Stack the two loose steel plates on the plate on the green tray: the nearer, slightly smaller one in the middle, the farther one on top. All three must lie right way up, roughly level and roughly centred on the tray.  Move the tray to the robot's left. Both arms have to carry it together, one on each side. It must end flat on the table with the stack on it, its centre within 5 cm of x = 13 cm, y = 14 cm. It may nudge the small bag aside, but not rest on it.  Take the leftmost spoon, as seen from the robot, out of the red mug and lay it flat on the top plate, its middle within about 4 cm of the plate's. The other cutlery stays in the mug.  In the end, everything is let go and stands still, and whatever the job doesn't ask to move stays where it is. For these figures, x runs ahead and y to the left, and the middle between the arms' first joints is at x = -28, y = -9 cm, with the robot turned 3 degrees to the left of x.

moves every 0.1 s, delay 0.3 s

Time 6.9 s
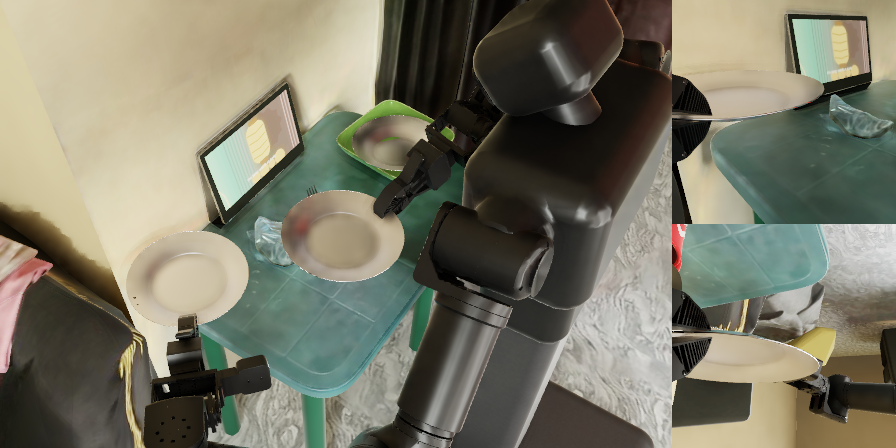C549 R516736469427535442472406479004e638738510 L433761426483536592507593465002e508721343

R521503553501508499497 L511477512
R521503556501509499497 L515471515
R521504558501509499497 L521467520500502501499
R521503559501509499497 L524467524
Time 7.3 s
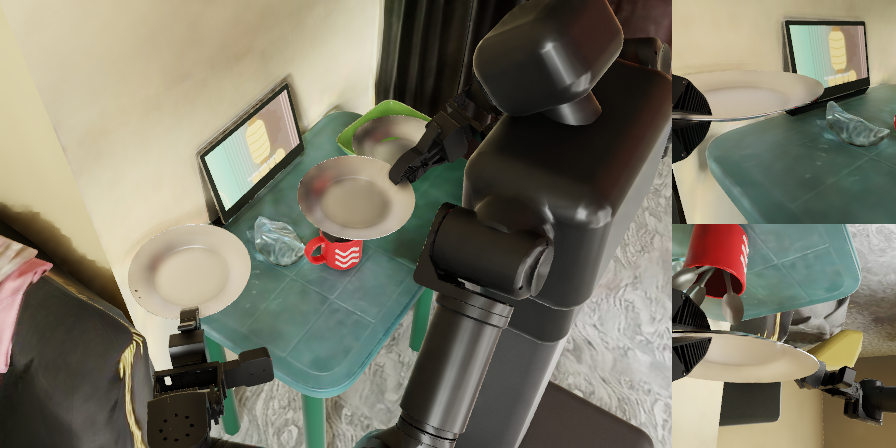C549 R524736489421536450470407481004e650729514 L435756429483536592508593465002e510721342

R522503561501510498497 L527471528
R523503563501510499497 L530475530500502500499
R523506563501510499497 L532482533e510504498
R523510563500510498497e508486508 L533486535500502501499
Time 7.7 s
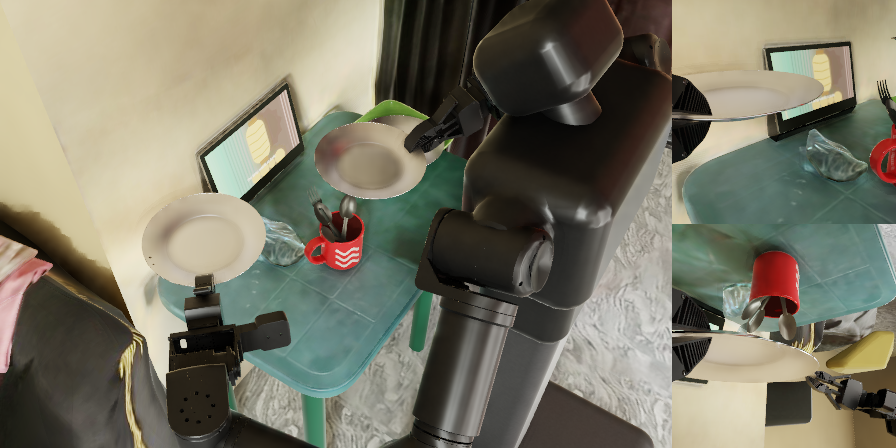C549 R533737512416536461467407485004e658723515 L443743439484536592507593465002e516722339

R522517559499508498497e504487512 L537495537499503500499
R521524556499507497497 L536498538500503500499
R518533550499506496497 L536499538500503500499
R516537546498505496497 L536499538
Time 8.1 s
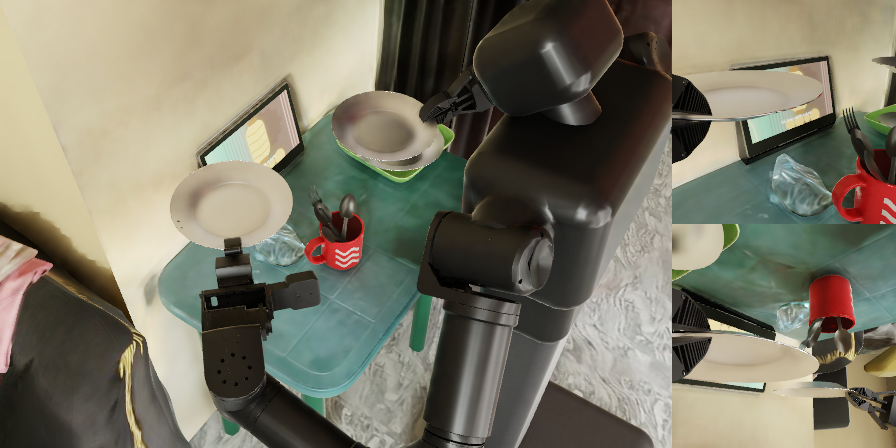C549 R542740536412537471465407490004e661718517 L456737452486536592506593464002e520725340

R514542540497504496497 L536499538500503500499
R512544537497504496497 L536499538500503500499
R508539525498502497497 L535498537500503500499
R505533515 L535498537
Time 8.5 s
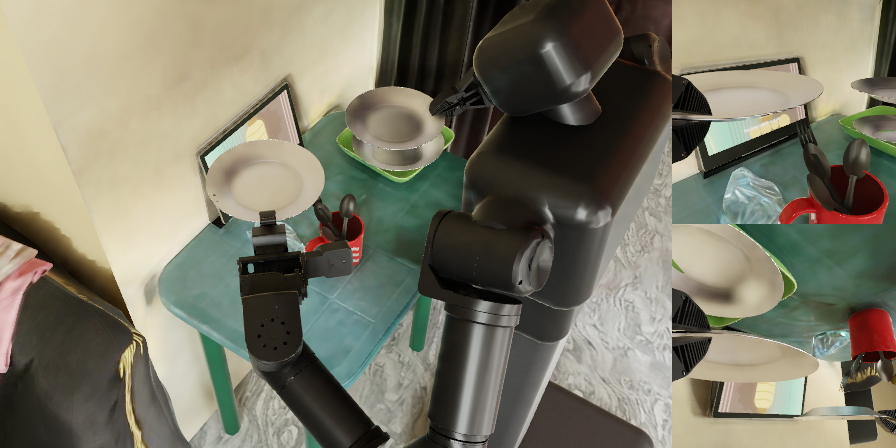C549 R549755554412541476459409495004e658717522 L470738468488537592505593463002e523731346

R501525506 L534499537500503500499
R500520502 L534498536e501513523
R498509499501500492514 L533498535501502500499
R496500500503500484511 L534499535501503500499
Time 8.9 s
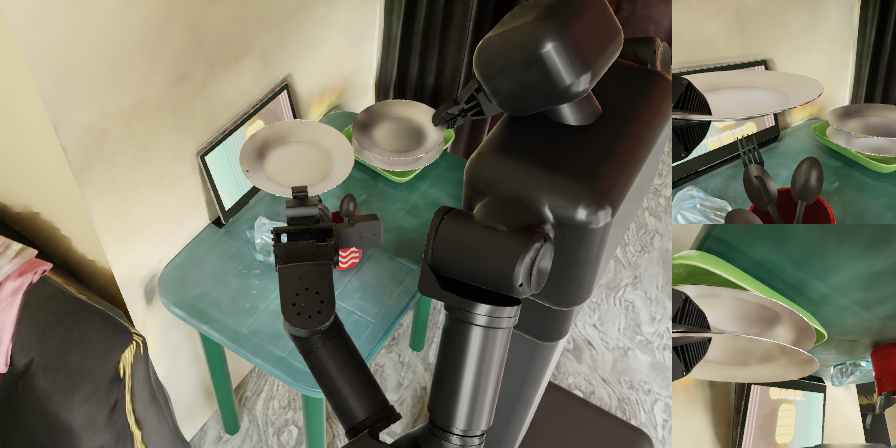C549 R551769561413543477456410497004e653719526 L483738482491538592504593463002e525737354

R497498499505498480515 L533499535
R500502497505497478509 L532499534500502500499
R504502498505497479508e504474519 L533500534500503500499
R507502499505497482500e502475518 L532502534
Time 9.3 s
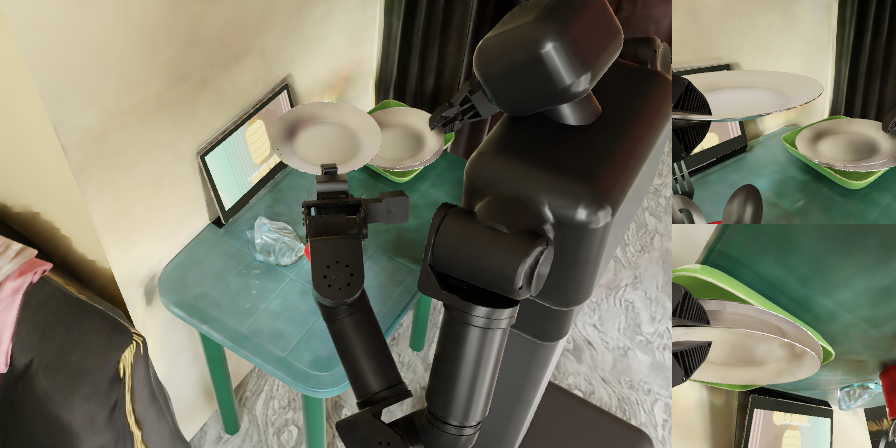C549 R550771561422559479441420494014e653716529 L495738496493537593503593463002e527743365

R513501501503498490500 L531507534499502500499
R517499502501499497500 L533511534498502499499e501505527
R517498504496506497500 L531515534497502499499e497503524
R513496504492513496500 L531519533497503500499
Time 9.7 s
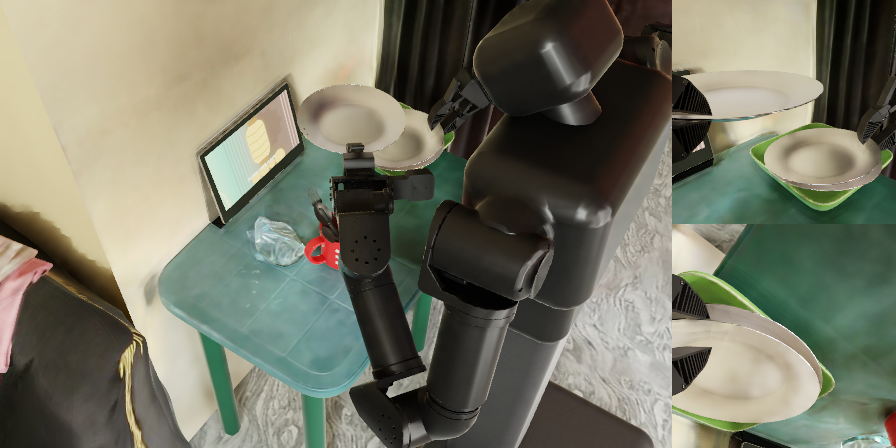C549 R553771561438576481424436488022e655709533 L507738510495537593501593463002e530747377

R515496503489518494500 L528524530497502499499
R518494502486521493500 L525529527496501499499
R519493503485522493500 L523532525495501499499e494499518
R519493503486523493500 L522533524495501499499e488498517
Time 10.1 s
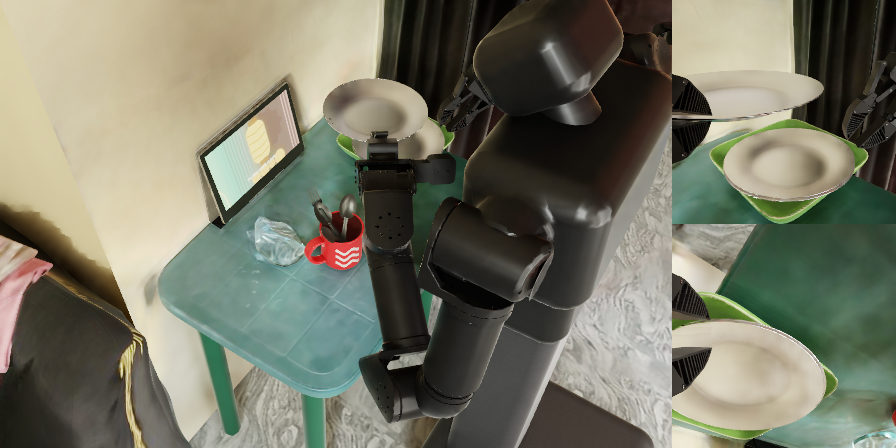C549 R558770562439577482421440507022e659708529 L519745523498541591502591459002e531749387

R518493502486523493500 L518533519496501500499
R518491501485522493500 L516532516496501500499
R517491502486521493500 L509528508e492498506
R516492502487521493500 L504523503e487497500
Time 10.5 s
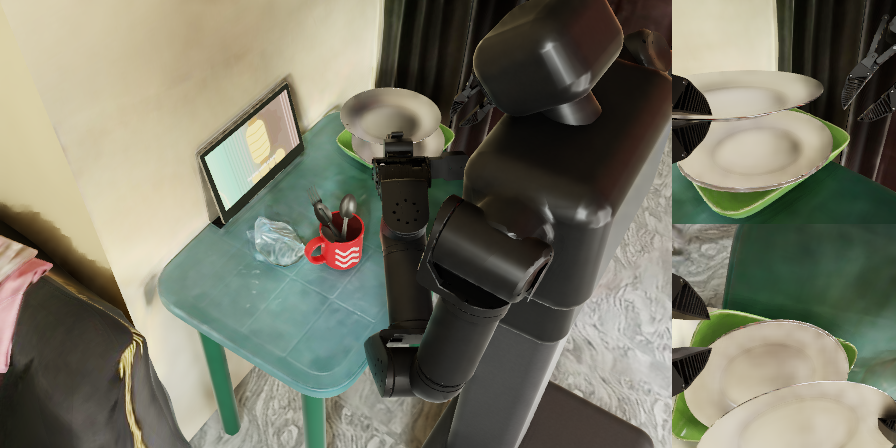C549 R566767564442580485425453546022e665709520 L527757533499546589503589454002e530749393

R512494501490516495500 L500520499
R509495500492511497500 L501518499
R506497500496506498500 L500511499
R503499500 L501506498e494499499
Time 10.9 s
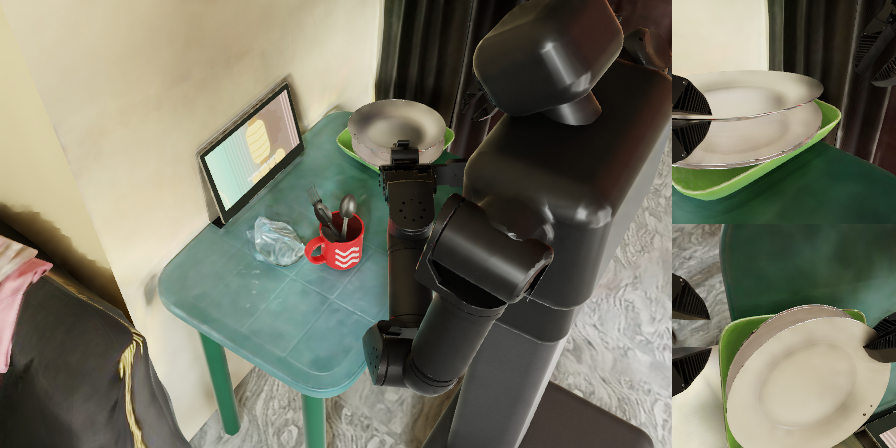C549 R572764564445582486439471574022e668710514 L530766535500548588503588452002e528748395

L501502499e494499499
hold
hold
hold
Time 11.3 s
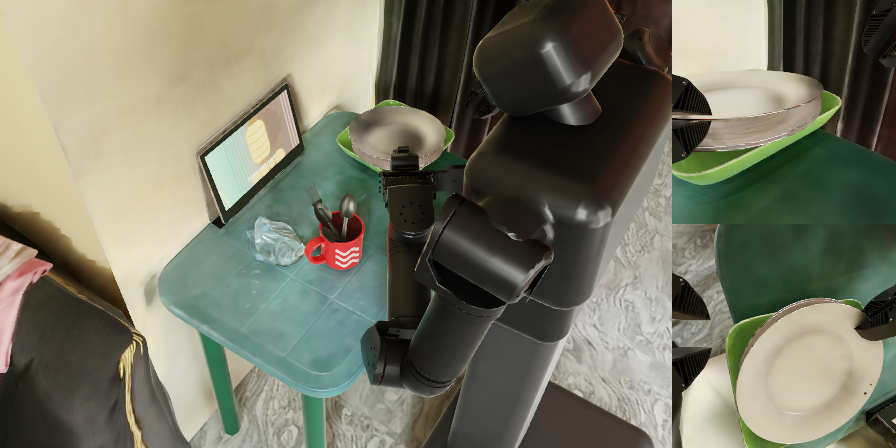C549 R573763564445582486442474578022e669710513 L530769534500548588503588452002e527748395

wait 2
L500499501492501500514
L500499503484501500513
L499494505481500500516
L499498503478500500510e480486540
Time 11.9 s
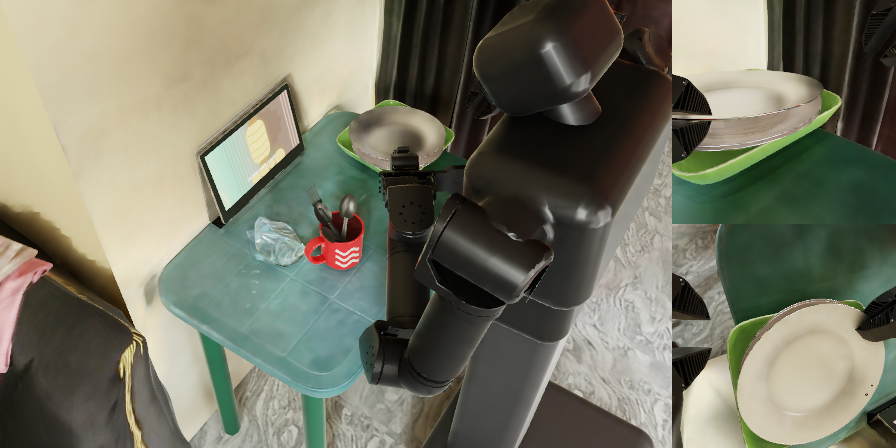C549 R573763564445582486442475578022e669710513 L530771534500553585503585447003e526747398

R489499507497504499500 L500500499480501500508e475484535
R478497514494508497500 L498498497483501501505
R460495523492513496500 L499499489490500501500
R450496529489517496500 L499497485
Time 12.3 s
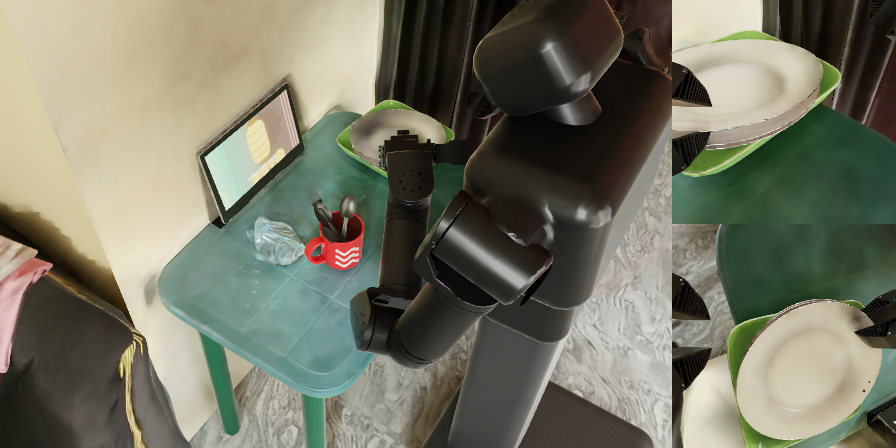C549 R573763566446583486444477580022e667710516 L530769534501575566503566425019e522744408

R445498532488518495500 L501500474504501498500e483502468
R444501535488519495500 L502500467510502497500e481503451
R445504535489519495500 L501504467514503497500
R447506534489518495500 L506506472518504494500
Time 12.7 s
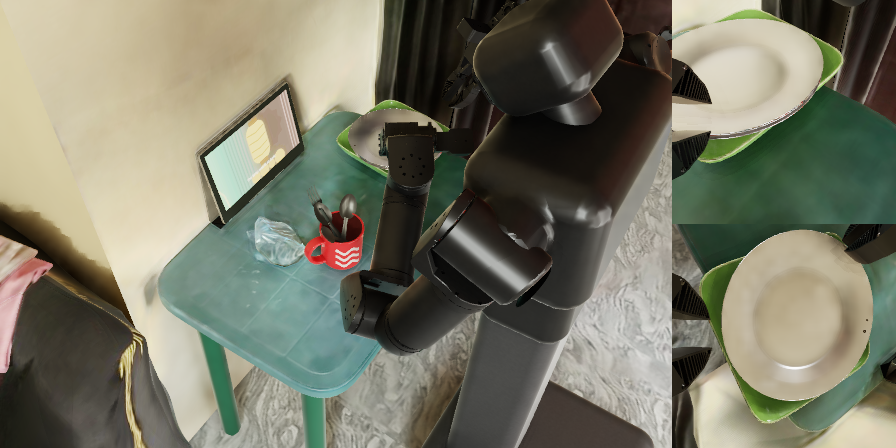C549 R555763576448584485464495593022e653709532 L530768529502578562503562422022e517742407

R458507525491513496500 L503509484514503494500
R468508517494509498500 L500510495509502496500
R484505509497505499500 L499506501505501498500
R494501503 L497507498
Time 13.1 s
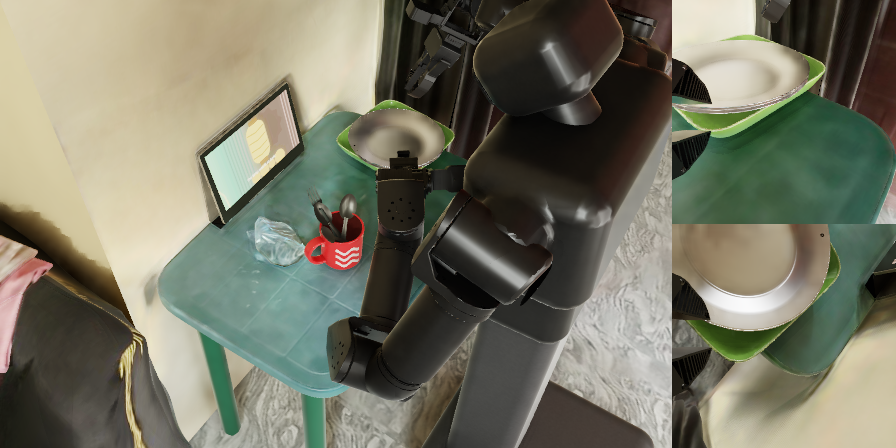C549 R536766589451586484488511599022e633709547 L532769519510562578504578438022e513743389

R499498501 L498503499
L498503499
L498503499
L499502499
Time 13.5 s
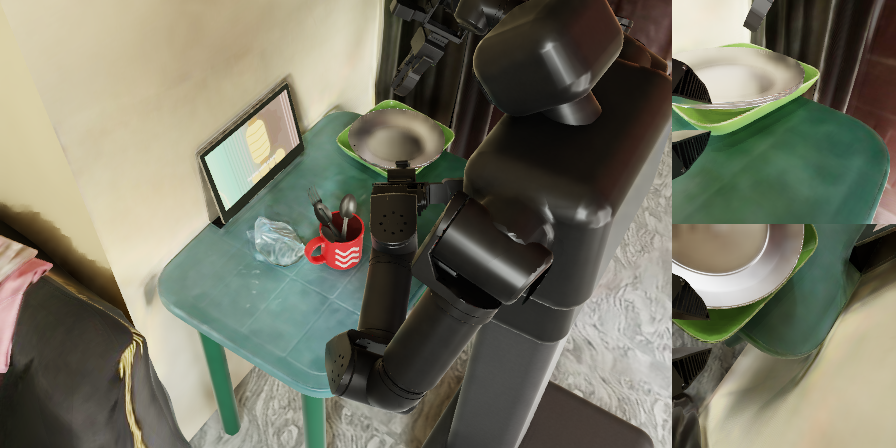C549 R532768591451586484493514599022e624711549 L532769520512557581504581442022e513743385

hold
hold
R497508500 L500508504
R494516500 L499514508
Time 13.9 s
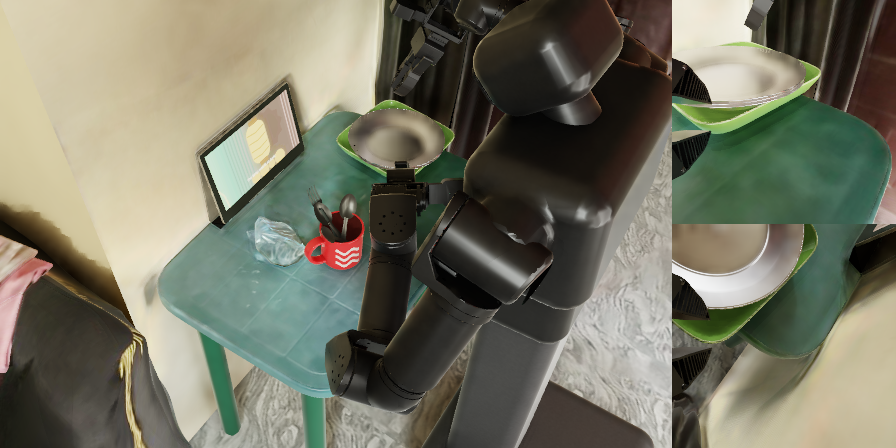C549 R532768591451586484493514599022e624711549 L531770519512558581504581442022e513743385

R493520498 L501515512
R492518498500501500500 L502513513500501501500
R492515498 L503510513
R492514498 L503509511
R495509499 L503507509
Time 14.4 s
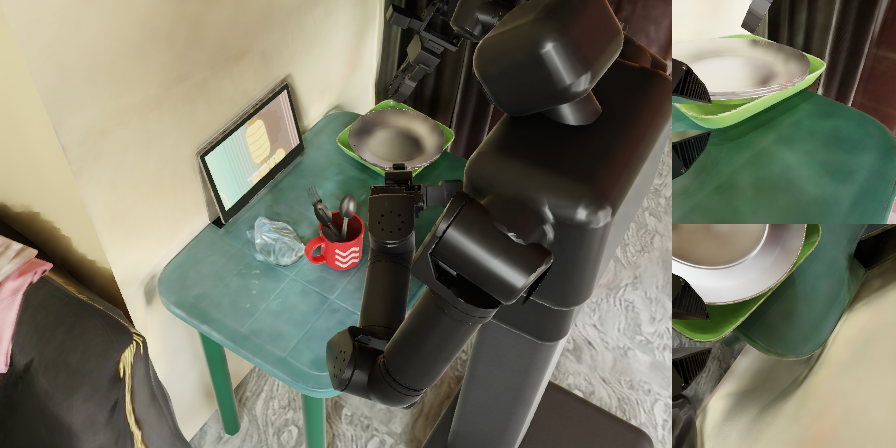C549 R529774590451586485493514599022e622713548 L531775524512558581504581441022e514744388

R498506499 L502506506
R499502500500500500478 L501503503500501500478
R500502500500500500478 L502501502500501500478
R500501500500500500485 L501501501500500500485
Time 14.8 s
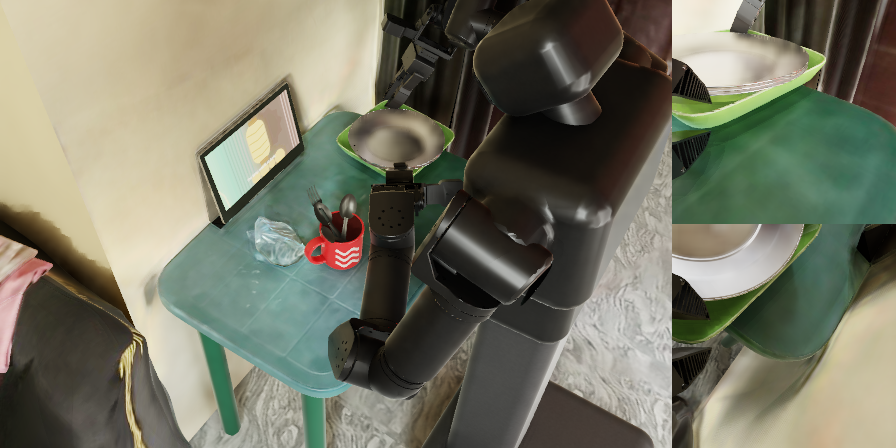C549 R527778590451586485494514599022e620715547 L532778527512558581504581441022e515744391

R500501500500500500486 L501501500500500500486
R500491499500500500486 L501491500500500500486
R500481499 L501481500e492496502
R499468501 L501466502e490495503
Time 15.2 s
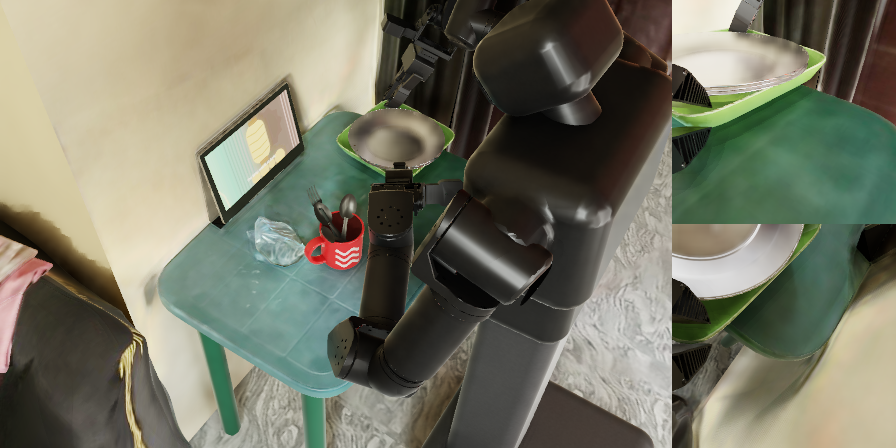C549 R527778590451586484494514599016e620715547 L532778527512558581504581442015e514744392

R498461502 L500458503
R499465502 L500461503
R499471503 L500467503
R499484502 L500479503
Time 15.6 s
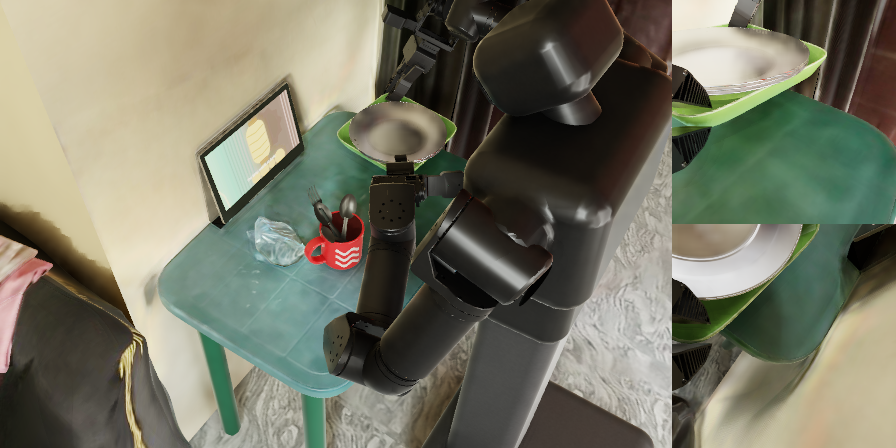C549 R528768589451586484494515599015e620712549 L532769527512559580504580440015e512743393

R499493502 L500489503
R500499502 L501494502
R500499502 L501494502
R500499502 L501494502
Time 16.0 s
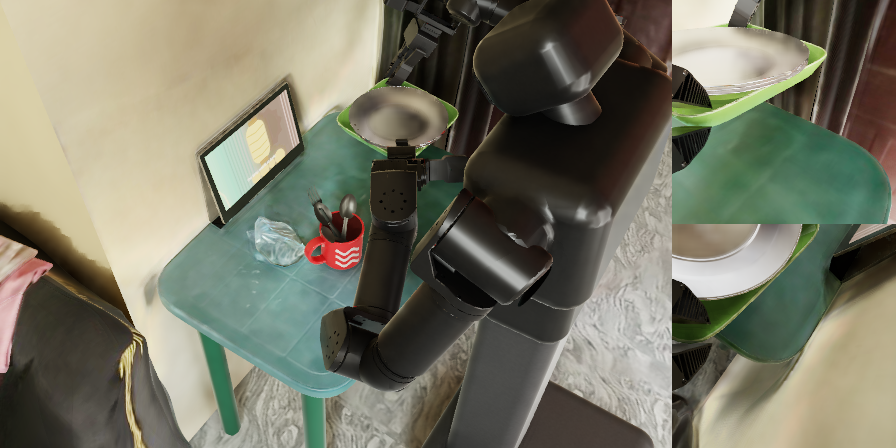C549 R527761589451586484494515599015e621709550 L532763527512559580504580440014e511742394

R500499502 L501494502
L501494502
L501495502
L500496502
L500496501
L500497501
L500497501
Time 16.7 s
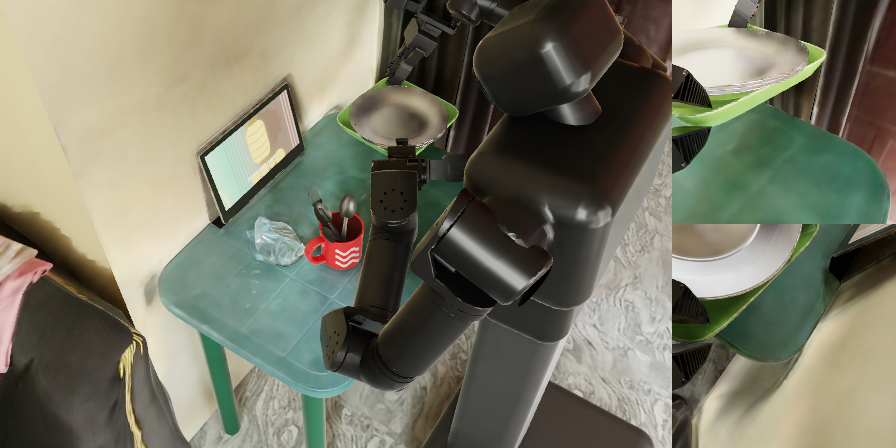C549 R527761589451586484493514599015e621709551 L532762527512558580504581441015e511742394

L500498501
L500498501
L500498501
L500498501
L500498501
L500498501
L500498501
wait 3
R496490495 L496489495
R493479490 L493479490
R486464482 L488466483
R483455477501498500490 L486458479499499500490
R477453471501497501490 L482457472500498500490
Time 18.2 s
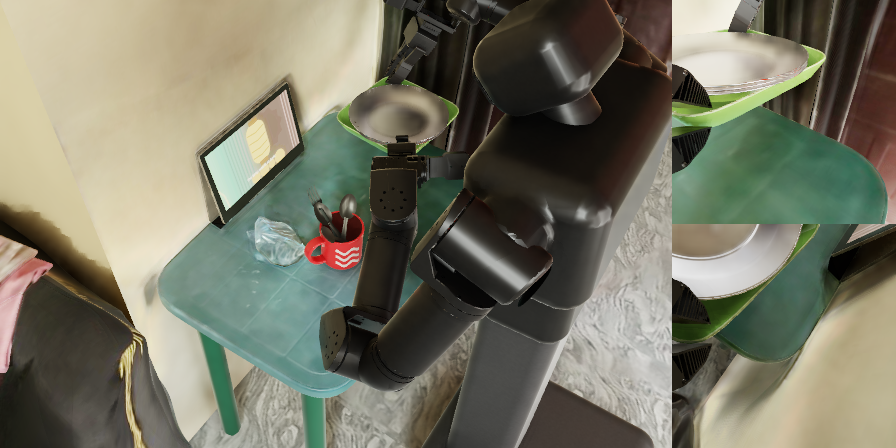C549 R526757588451586485494515599015e619708551 L531757526512558581504581441015e509741393

R474457466500497501490 L479461468
R474471466 L479475467499498500490
R475480469500497501490 L480485470
R478486469 L482491471499498500490
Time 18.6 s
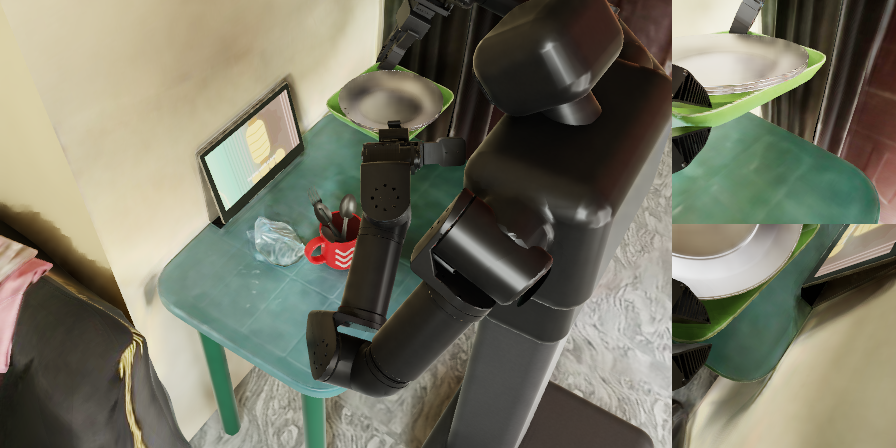C549 R518739576452586484493514599016e613702555 L523739514511557581505581442015e504738386

R485487479e495469510 L487494480
R484490478501499500490e490477507 L486499479
R481494473 L483502473499499500490
R477497468500497500490 L480503469498498500490
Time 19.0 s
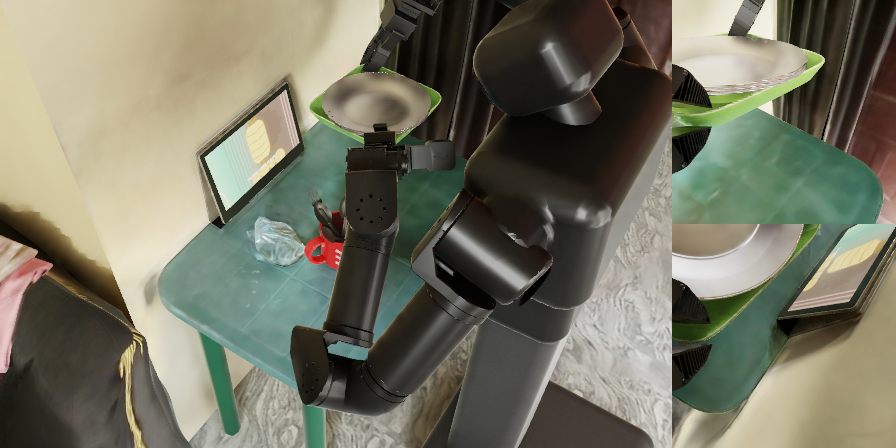C549 R511735567451586483491514599016e608696557 L518734505509557581506581442015e501735376

R484498477 L486504478
R484498477 L486505477
R481499471499498500490 L483505472499498500490
R477499467 L480505468
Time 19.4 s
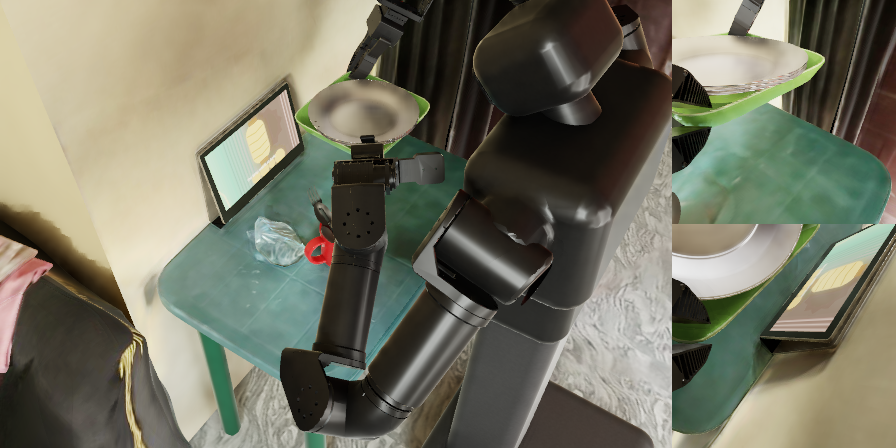C549 R503734557452586483489513599016e602691558 L512733495508557582507581442015e500729364

R484499476 L486505477
R484499476499498500490 L485505477498498500490
R481499471e481493497 L483505473
R477499467499497500490e479492497 L480505468
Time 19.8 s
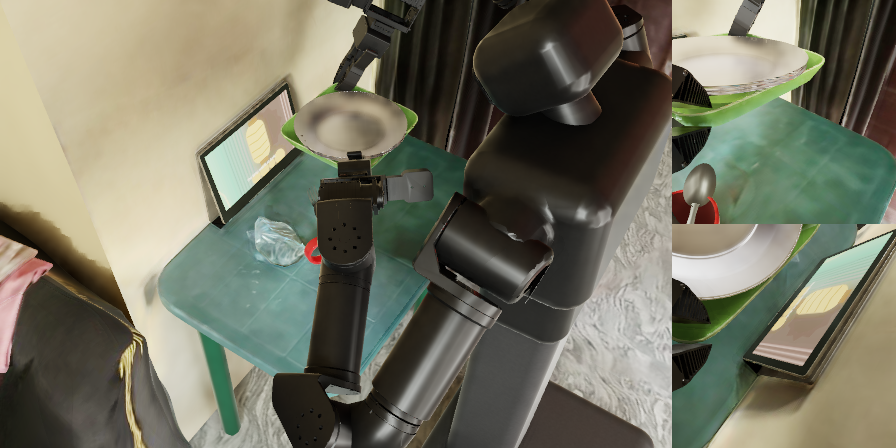C549 R496734547452586483488513598016e595691557 L505733486507557582507582443015e500720351

R484499476 L486505477
R484499475 L485506476498498500490e505471477
R482499471499498500490 L482506472498498499490e507461473
R478499466e479489495 L479507468498498500490
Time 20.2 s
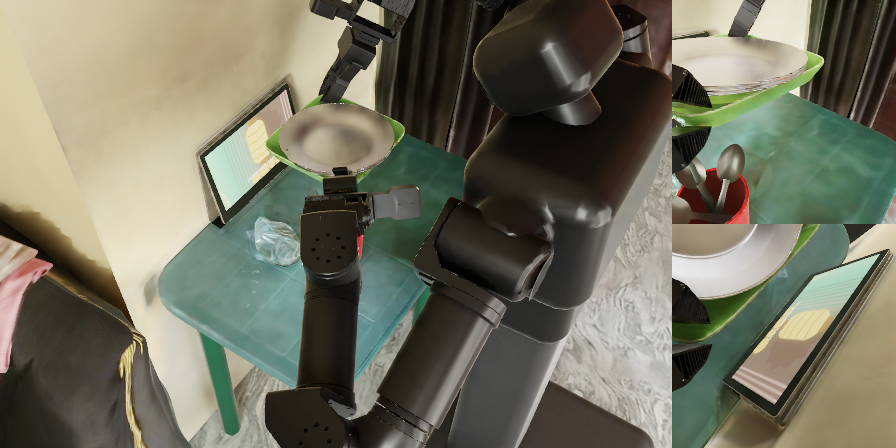C549 R489734538452586482486513598016e588689556 L499733476506557582508582443015e500708340

R485499475e487485498 L485507476
R485499475499497499490 L486507475497498499490
R481499470499497499490 L482506471498498499490
R477498467 L478506468499497499490
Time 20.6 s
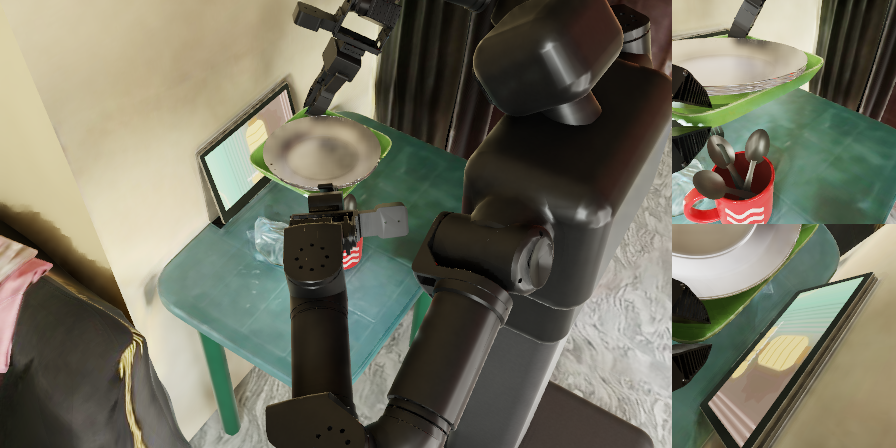C549 R482734528452586481485513598016e580688553 L493732466504556582508582443015e505699331

R484499476e486489495 L484506477498498499490
R484498476499498501490e486487495 L484505477498498499490
R482497471 L482504472
R478498466500497500490 L479505468499498498490
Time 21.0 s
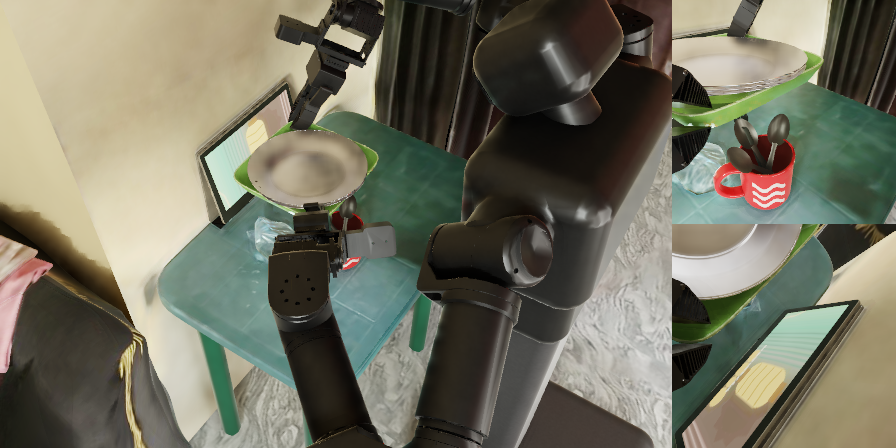C549 R475735518453586480483514598016e572685550 L487733456502557582510582443015e515703327

R484498475 L484505477499498499490
R485498476 L484504477499498499490
R482499471 L482504472498498499490
R478499466499498500490 L479504468498497499490
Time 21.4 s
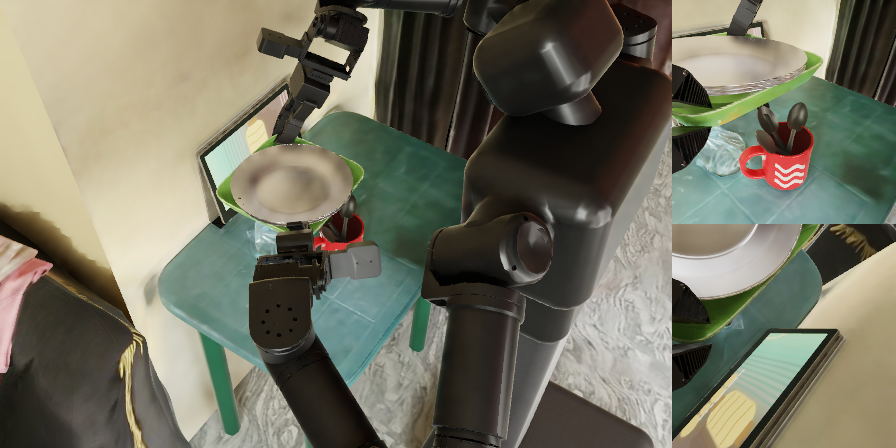C549 R467734508453586479481513597016e565683546 L481733447501557582511582443014e521705326

R485498475e484490487 L485504476
R485498475499498500490e484489487 L485504476
R482498471 L482504472499498498490
R478499467500498500490 L479504468499497499490
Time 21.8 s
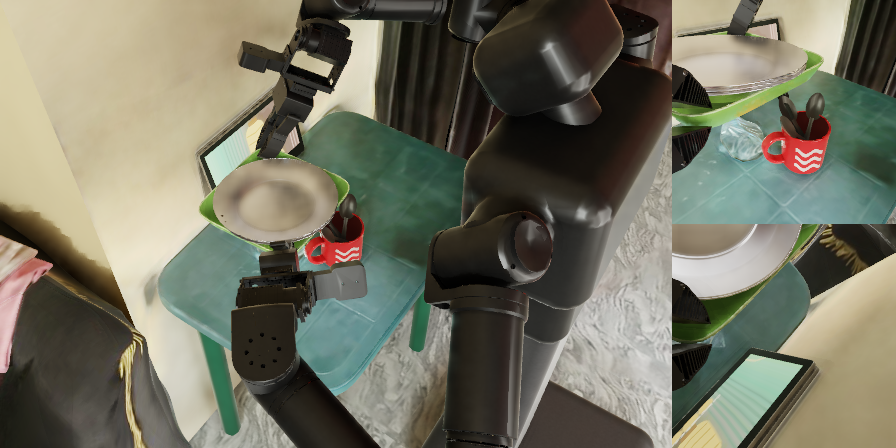C549 R460734498454586479480513597016e557681539 L475733437499557582511581443014e525705325

R484498476 L484504477
R486507478499498500490 L486512479
R485516476 L485520477
R485521474 L484524475499498498490
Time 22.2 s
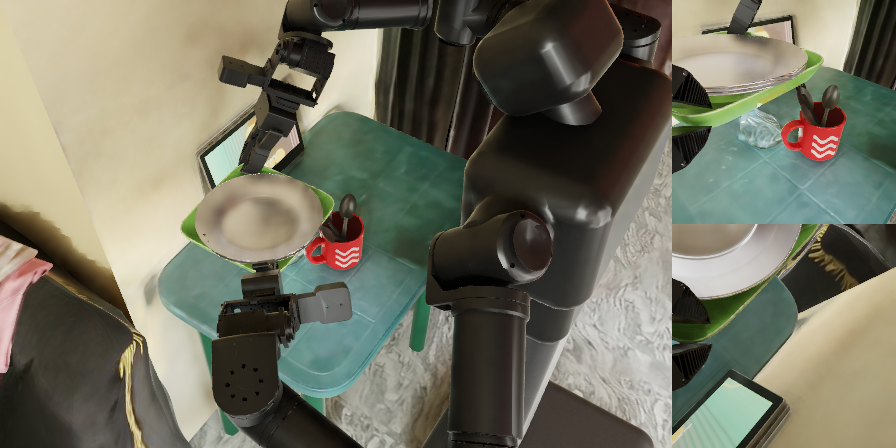C549 R453734488454586478478513597016e550679532 L469733427498557582512581443014e526705324

R491528483 L490531484
R497534491 L495537492
R500535494 L499538495
R500534495 L499537496
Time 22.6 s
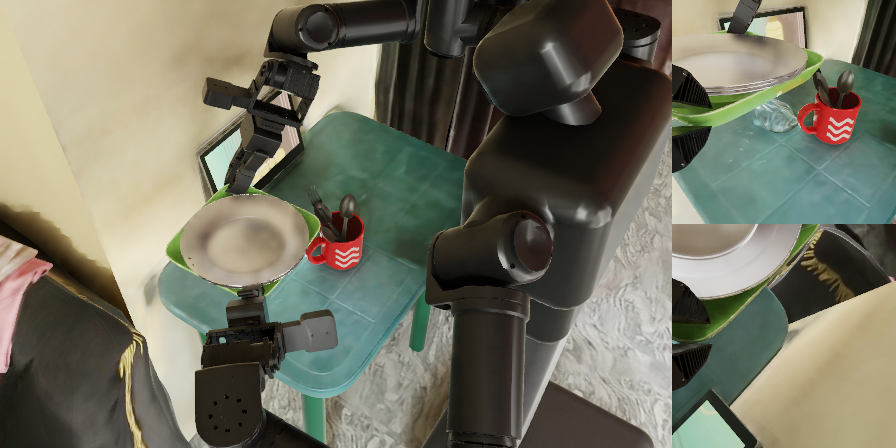C549 R447742480454586478477513596016e545681525 L463741420497557582513582444014e526707325

R500535496 L499538497
R501534496 L500537497
R501533495499499500490 L499536497
R501531495 L499534497
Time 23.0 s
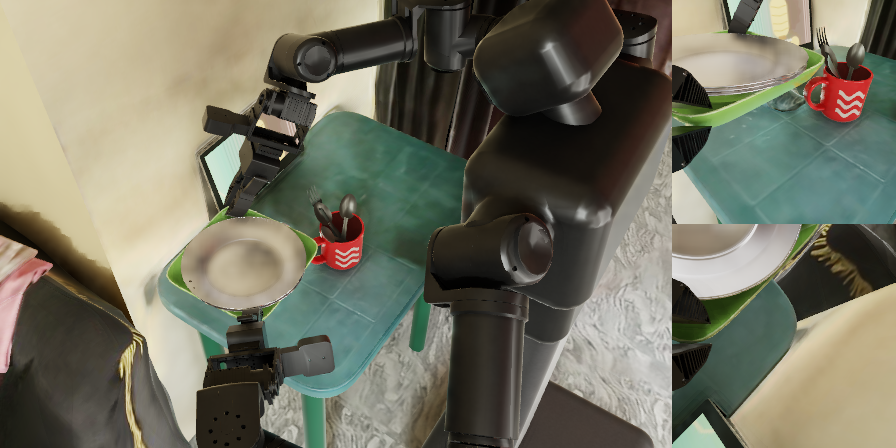C549 R447756479454586477477513596016e545688523 L463756419497557582513582444014e526711327

R502527496 L500530497
R501519496 L500522497
R501515496 L500518497
R501514496 L500516497
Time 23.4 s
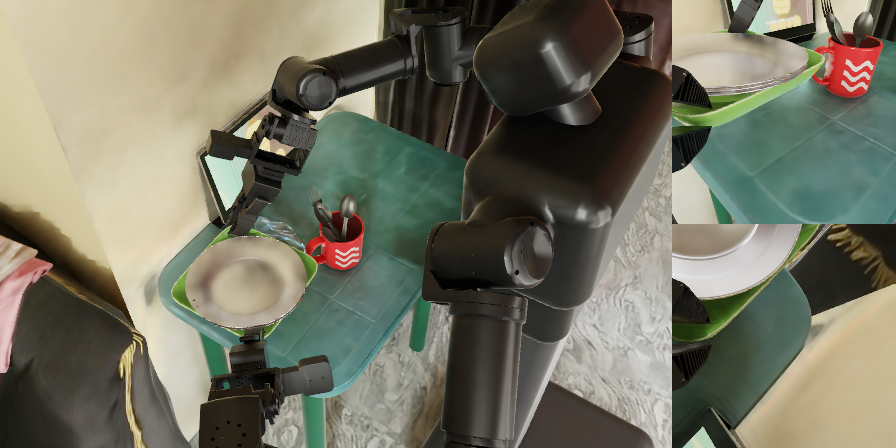C549 R447768479454586477476513596016e545693522 L463768419497557582513581444014e525716330

R502513496 L501515497
R501510496 L500512498
R501508496 L500511498
R501506496 L500510498
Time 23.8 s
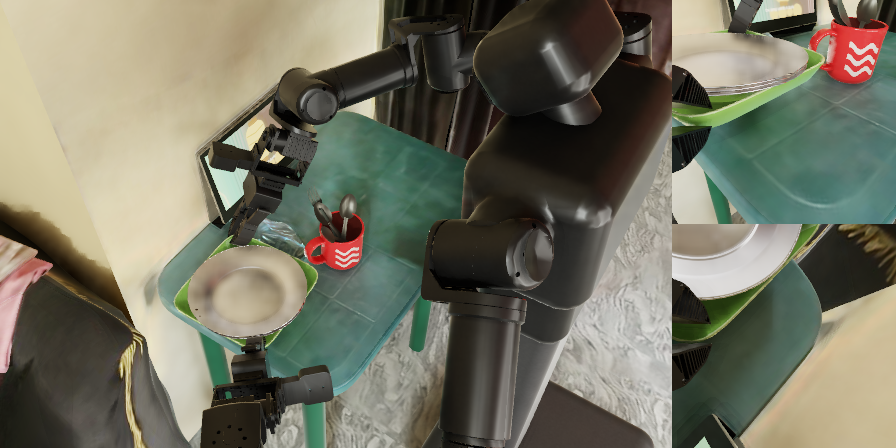C549 R446774479454586477476513596016e546696520 L463774418497557582513581444014e525718332

R501506496 L500509497
R501506495 L500509497
R501506495 L501509497
R502504496 L501507497
